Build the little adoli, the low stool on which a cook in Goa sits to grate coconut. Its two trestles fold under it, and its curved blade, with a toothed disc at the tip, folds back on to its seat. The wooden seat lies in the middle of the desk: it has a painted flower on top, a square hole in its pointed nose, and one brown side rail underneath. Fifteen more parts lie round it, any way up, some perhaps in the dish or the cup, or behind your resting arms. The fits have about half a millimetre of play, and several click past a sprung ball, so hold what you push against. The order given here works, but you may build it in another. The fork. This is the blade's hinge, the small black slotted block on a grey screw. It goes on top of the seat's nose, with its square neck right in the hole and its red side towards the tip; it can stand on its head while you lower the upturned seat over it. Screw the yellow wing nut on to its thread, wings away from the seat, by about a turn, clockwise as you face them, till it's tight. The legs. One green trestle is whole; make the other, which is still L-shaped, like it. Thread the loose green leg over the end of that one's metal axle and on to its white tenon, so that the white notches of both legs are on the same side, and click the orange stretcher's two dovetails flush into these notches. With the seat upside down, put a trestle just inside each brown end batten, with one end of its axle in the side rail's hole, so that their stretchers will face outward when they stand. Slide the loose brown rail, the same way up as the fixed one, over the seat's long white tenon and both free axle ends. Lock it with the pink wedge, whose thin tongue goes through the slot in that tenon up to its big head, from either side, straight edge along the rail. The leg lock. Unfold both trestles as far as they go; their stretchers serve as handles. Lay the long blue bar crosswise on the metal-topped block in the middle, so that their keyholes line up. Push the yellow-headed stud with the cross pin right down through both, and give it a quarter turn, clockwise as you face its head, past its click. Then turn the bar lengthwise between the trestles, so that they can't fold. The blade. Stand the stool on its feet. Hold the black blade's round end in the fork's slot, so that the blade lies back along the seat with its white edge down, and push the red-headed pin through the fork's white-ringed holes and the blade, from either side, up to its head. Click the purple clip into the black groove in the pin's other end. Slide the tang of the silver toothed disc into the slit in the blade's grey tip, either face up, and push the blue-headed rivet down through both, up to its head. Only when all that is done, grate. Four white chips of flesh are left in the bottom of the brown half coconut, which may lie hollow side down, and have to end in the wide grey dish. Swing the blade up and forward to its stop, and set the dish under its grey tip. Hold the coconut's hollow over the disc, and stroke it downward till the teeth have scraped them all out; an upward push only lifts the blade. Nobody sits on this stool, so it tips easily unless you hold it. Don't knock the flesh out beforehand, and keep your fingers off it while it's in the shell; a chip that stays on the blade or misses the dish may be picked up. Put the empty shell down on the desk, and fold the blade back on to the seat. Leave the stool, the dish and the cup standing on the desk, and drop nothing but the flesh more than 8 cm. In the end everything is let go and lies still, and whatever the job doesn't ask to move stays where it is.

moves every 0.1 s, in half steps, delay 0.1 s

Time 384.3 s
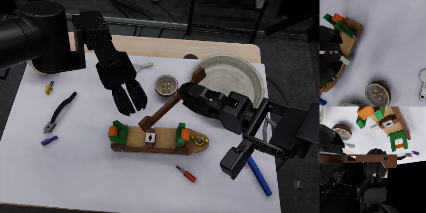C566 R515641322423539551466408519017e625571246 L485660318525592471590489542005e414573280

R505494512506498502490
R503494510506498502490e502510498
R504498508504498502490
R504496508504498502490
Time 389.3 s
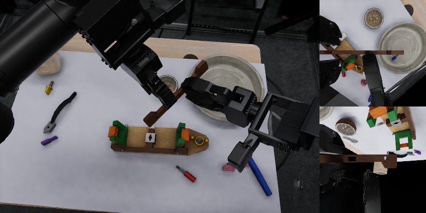C566 R517639325420534550467406510017e625572247 L503636314533594490563470429030e430590285

L504508498
L504508498
L504508500
L504510500
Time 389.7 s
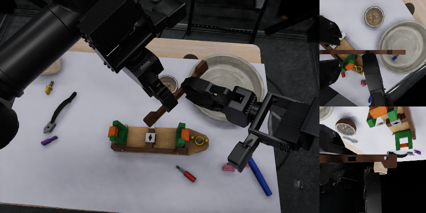C566 R517639325420534550467406510017e625572247 L504638314533594489563470429030e430592285

L502510500
L502512498
L502512498
L500510500
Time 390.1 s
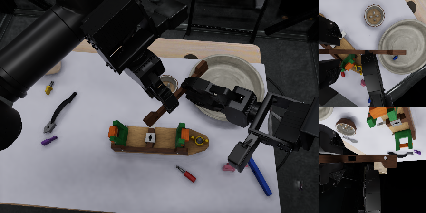C566 R517639325420534550467406510017e625572247 L505639313533594488564469429030e431593285

L500508500498500502500
L500506500
hold
hold
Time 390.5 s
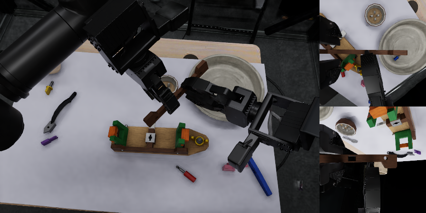C566 R517639325420534550467406510017e625572247 L505640313532594488564469430030e432593285

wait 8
L494484502
L488468505
L484458509
L482460509
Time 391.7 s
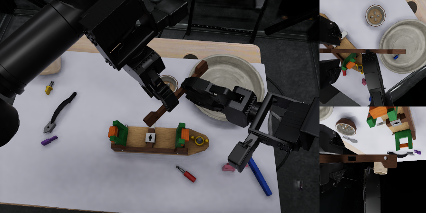C566 R517639325420534550467406510017e625572247 L504636313532594487564469430030e431590286

L488478507
L494494504
L496500502
L498500502
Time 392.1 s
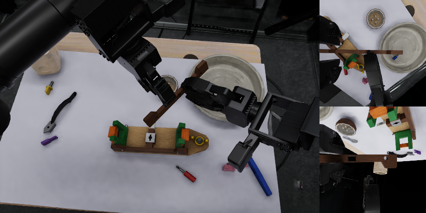C566 R517639325420534550467406510017e625572247 L502632314532594488564469430030e430586286

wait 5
L500510500500500500500
L502518498502500498500
L506520496
L506516496
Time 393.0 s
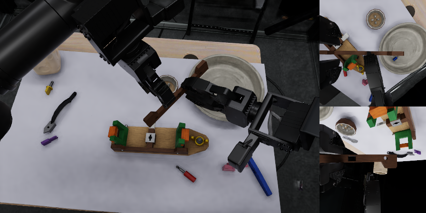C566 R517639325420534550467406510017e625572247 L502634314532594489564470429030e430588286

L506514498500498496500e498514498
L508508498
L506506498
L506508498
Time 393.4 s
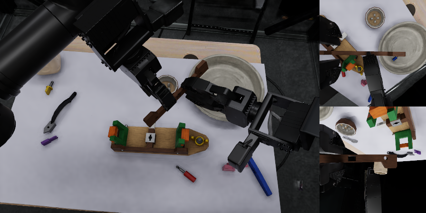C566 R517639325420534550467406510017e625572247 L503637314533594489564469430030e429592285

L506510496
L508508496
L506506498
L506508498
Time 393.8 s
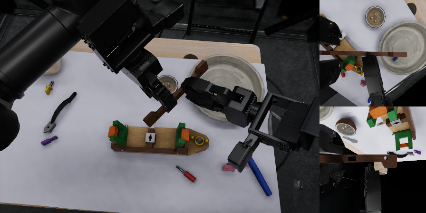C566 R517639325420534550467406510017e625572247 L503639314534594489564468430030e430593285

L504508498
L504508498
L504506498500500502500
L504504496
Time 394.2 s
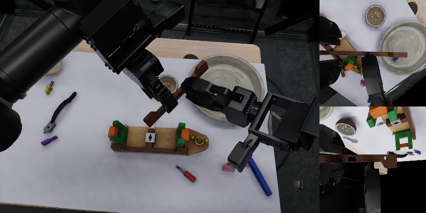C566 R517639325420534550467406510017e625572247 L504640314533594488564468430030e431594285

L504502498
hold
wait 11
L494484502
L488468503
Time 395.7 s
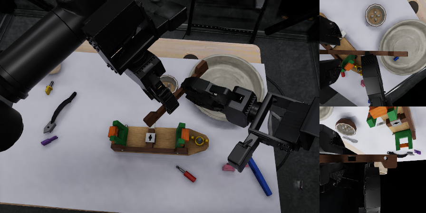C566 R517639325420534550467406510017e625572247 L504640313532594487564468430030e431593285

L484458507
L484458507
L488474505
L494492504
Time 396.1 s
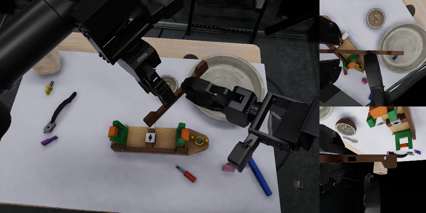C566 R517639325420534550467406510017e625572247 L502632314533594488564469430030e430587286

hold
hold
hold
hold
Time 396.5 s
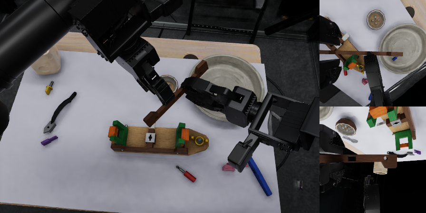C566 R517639325420534550467406510017e625572247 L502632315532594488565469430030e429587286

L502508498
L506516496502500498500
L508518496
L508516494e500512498
L508514496502500498500e500512498
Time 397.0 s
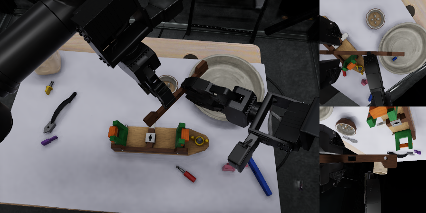C566 R517639325420534550467406510017e625572247 L502635314533594489564469430030e429590285

L504508498
L504508498
L504508498
L506510496
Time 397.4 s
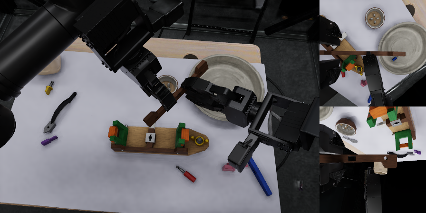C566 R517639325420534550467406510017e625572247 L503637314533594490564470430030e429592285

L506510498
L506508500
L504510498
L502510498
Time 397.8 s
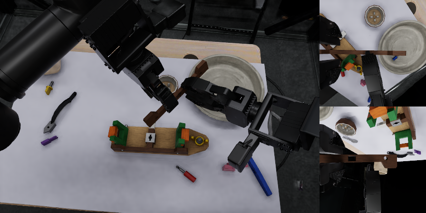C566 R517639325420534550467406510017e625572247 L504638313533594489564469430030e431593285

L502508498500502502500
L502504498
hold
hold
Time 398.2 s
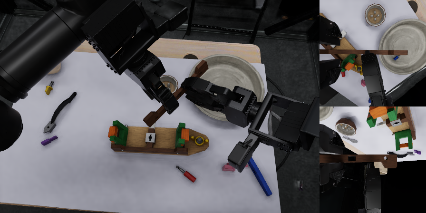C566 R517639325420534550467406510017e625572247 L504640313533594488564469430030e431593285

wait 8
L494484504
L488468505
L484458507
L484460507
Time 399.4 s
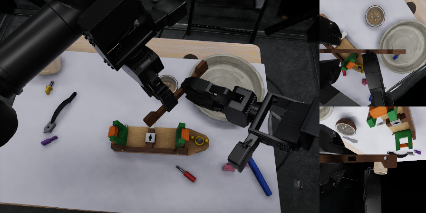C566 R517639325420534550467406510017e625572247 L503635313533594488563469429030e431590285

L490476505
L494492504
L496500502
hold
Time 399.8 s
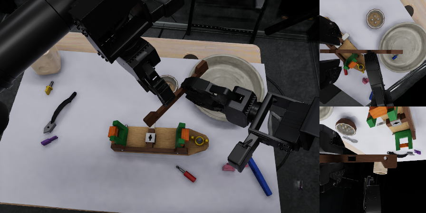C566 R517639325420534550467406510017e625572246 L502631314532594488564469429030e429586286

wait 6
R502496498512508493490 L500500500494486500500
R504492498523514487490 L500502500488472501500
R497496488514508493490 L500502500492478502500
R497498488512506495490 L500500498494482500500e474484493
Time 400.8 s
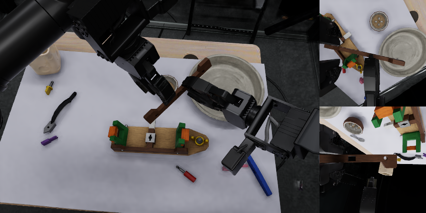C566 R517638326425532558462407503017e625572246 L501632314533594488572467439030e426587285

R502498494516510491490 L502500498490478499500e470476493
R500498492514510491490 L494502506492476504500
R499502490506504496490 L498502500490474501500
R498504494 L500502498488468501500
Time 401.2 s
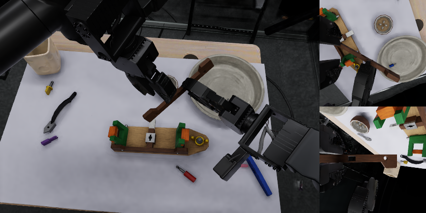C566 R518637325431530566457410496017e625574246 L501632314535593487581463453030e420584283

L500504498486464501500e463478484
L500504496484466501500e463470484
L494502500486466503500
L498504500486464501500
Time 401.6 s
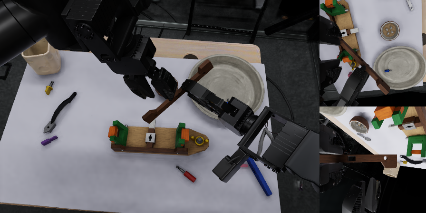C566 R518637325431530566457410496017e625574246 L502632314538592487589460479030e413581280

L500502498486464501500
L500502498486466501500e473476485
L500502496486466501500e475470485
L496502500486464503500
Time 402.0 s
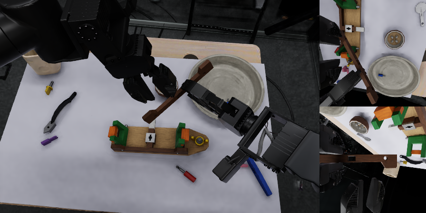C566 R518637325431530566457410496017e625574246 L502632314541590487591460507030e408579277

L498504498486466503500
L500502498486466501500
L500502498486466501500
L500502498486466501500e487482489
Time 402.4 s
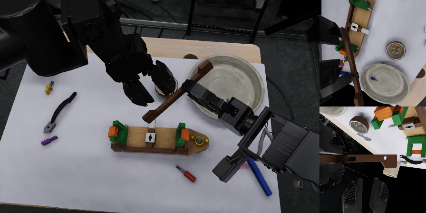C566 R518637325431530566457410496017e625574246 L501633314542590488587464535030e404577274

L500502498486464501500e489480489
L498502500488464503500
L500502498486466501500
L502500498486466501500
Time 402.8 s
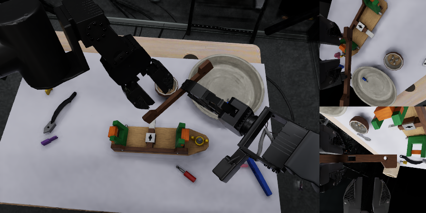C566 R518637325431530566457410496017e625574246 L501633314544589490573470562030e401574272

L500500500486464501500
L502498498488466501500
L500498500488466501500
L502498500486466501500
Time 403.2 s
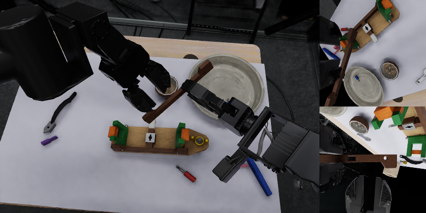C566 R518637325431530566457410496017e625574246 L501634314545589493557478579030e401573272

L502498498486466501500
L504498498488466501500
L504498498488466499500
L504498498486466499500
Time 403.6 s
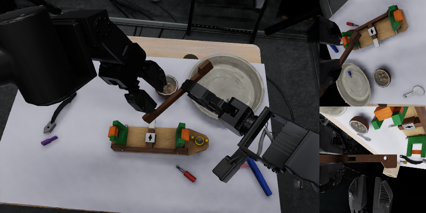C566 R518637325431530566457410496017e625574246 L501634315546589496534487593030e402572272

L504500496486466501500
L506500498486466501500
L504498498486466501500
L504498500486466501500
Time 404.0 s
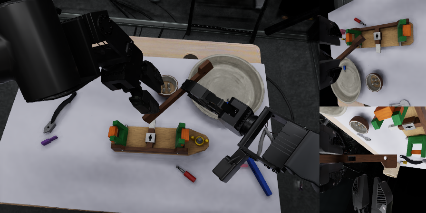C566 R518637325431530566457410496017e625574246 L501635314546589499508497600030e405573274

L504498498486468499500
L504500498486466499500
L504500498484466501500
L506498496484466499500
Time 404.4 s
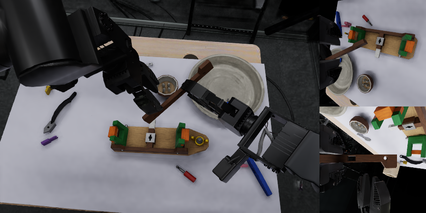C566 R518637325431530566457410496017e625574246 L500635315545589502480508598030e409576277

L506498498486466499500
L504500496484466499500e506474502
L504500496482466499500e496454496
L492502504486464503500
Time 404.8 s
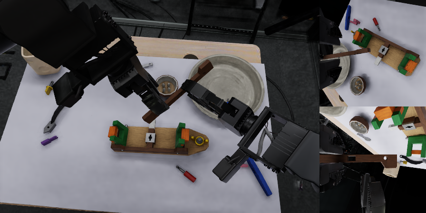C566 R518637325431530566457410496017e625574246 L502635314545589503459518590030e411576279

L494504504492480504500
L496504500496494502500
hold
hold
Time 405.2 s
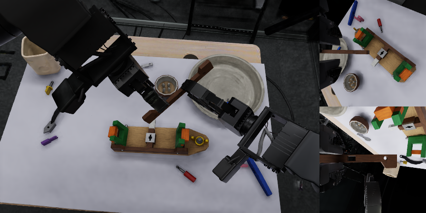C566 R518637325431530566457410496017e625574246 L501635314544590504448522583030e411572278

hold
hold
L506506500
L508514500
L508518500
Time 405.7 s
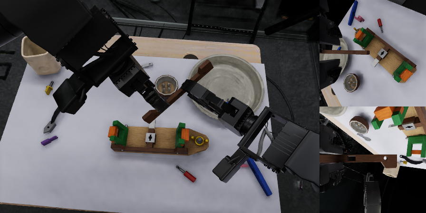C566 R518637325431530566457410496017e625574246 L502636315544590504448522582030e411572278

L506518498
L508514496500502500500e504490502
L506510496e502484500
L502508500
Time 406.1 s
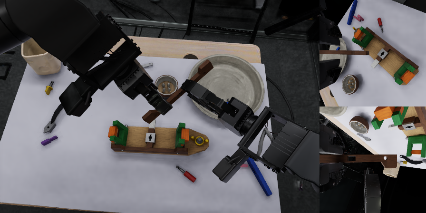C566 R518637325431530566457410496017e625574246 L503638315544590504448522583030e412573279

L504510500
L506510498
L504510498
L504510498
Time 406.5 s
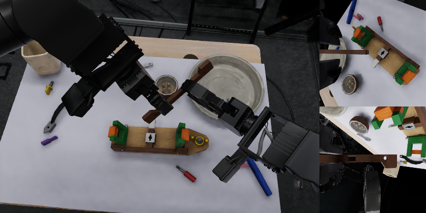C566 R518637325431530566457410496017e625574246 L504640315544590504448521583030e412572279

L504510498
L504508498e504488500
L504508498e504488500
L502506498
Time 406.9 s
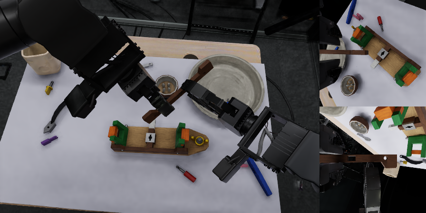C566 R518637325431530566457410496017e625574246 L504642315544590504448522583030e412572279

L504508498
L504508498
L504510498
L504510498
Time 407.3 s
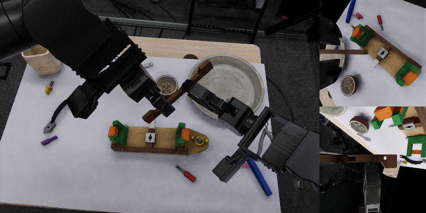C566 R518637325431530566457410496017e625574246 L505643315544590504448521583030e413571279

L504510498
L504506498
L502504498
hold
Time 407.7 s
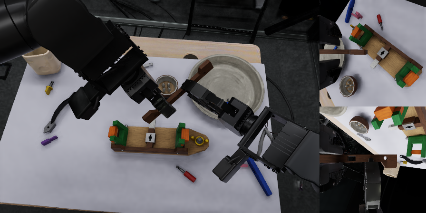C566 R518637325431530566457410496017e625574246 L505644315544590504448521583030e413572280

hold
hold
L500502498500502502470
L500500498500502502470
L500500498500500500479
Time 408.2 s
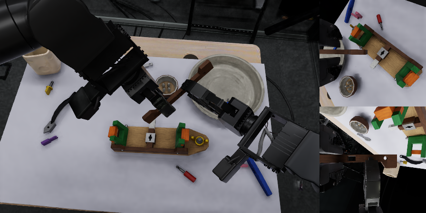C566 R518637325431530566457410496017e625574246 L505644315543590504448521583016e413572280

L500500500500500500491
L500500500500500500491
L500500500500500500491
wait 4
R500500498500500500516
R500500498500500500516
R500500500500500500514
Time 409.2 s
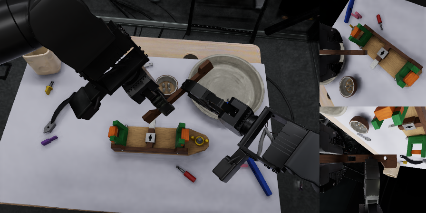C566 R518637325431530566457410496022e625574246 L506644315543590504449521583010e414572280

R500500500500500500507
hold
hold
hold
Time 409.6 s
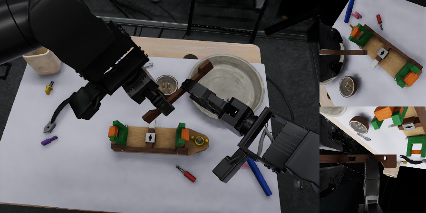C566 R518637325431530566457410496032e625574246 L506644315543590504448521583010e414572280

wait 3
R508496492
R515492487
R515492485
R511492487
R509494488
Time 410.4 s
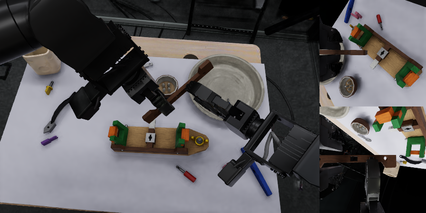C566 R520636322431530566457410496032e628574242 L506644315543590504448521583010e414572280

R508494490
R508494490
R511494489
R506496492
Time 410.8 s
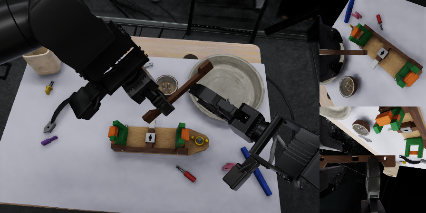C566 R522635320431530566457410496032e629574239 L506644315543590504448521583010e414572280

hold
hold
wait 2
R526512507488504495500
R551526515474510493500
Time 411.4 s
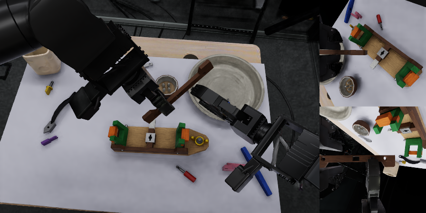C566 R524637319431534565456410500032e631574236 L506644315543590504448521583010e414572280

R549516520482510495500
R547516520482508495500
R557528519472510493500
R549514520482510495500
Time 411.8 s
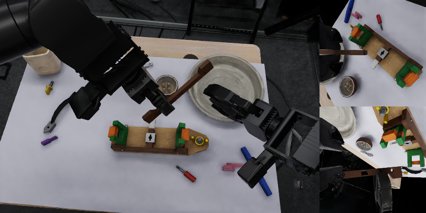C566 R533642322437546562453413517032e632573232 L506644315543590504448521583010e414572280

R549512522482510495500e505504486
R557526519472512493500
R547516520482510495500
R529518521480508495500
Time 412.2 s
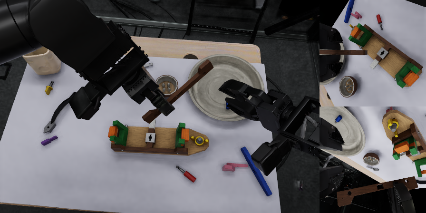C566 R545647325444560558451420535032e632571232 L506644315543590504448521583010e414572280

R521530525470512493500
R496528534468514490500
R474530535468514490500
R465528528470510493500
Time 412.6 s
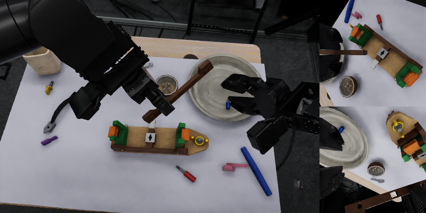C566 R545653329452573548451432555032e628568240 L506644315543590504448521583010e414572280

R473524527476510493500e459498562
R479520523480508495500e466506548
R485512513488504497500
R489508513492504498500
